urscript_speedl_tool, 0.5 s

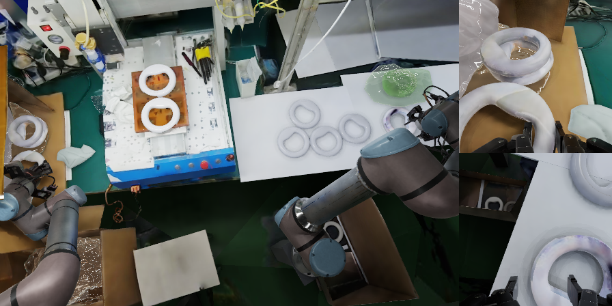R 746 1162 434, -3 100 1, -44 -2 90, 61. L -749 1172 290, -18 75 64, 96 0 27, 29. Camera 1220, 0 96 28, 100 0 0

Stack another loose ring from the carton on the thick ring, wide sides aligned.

speedl(in_tool([0.000, 0.000, 0.001, 0.00, 0.00, 0.00]), a=5) # right
rq_move(80) # right
speedl(in_tool([0.005, 0.004, -0.007, 0.00, 0.02, 0.00]), a=5) # left
rq_move(255) # left
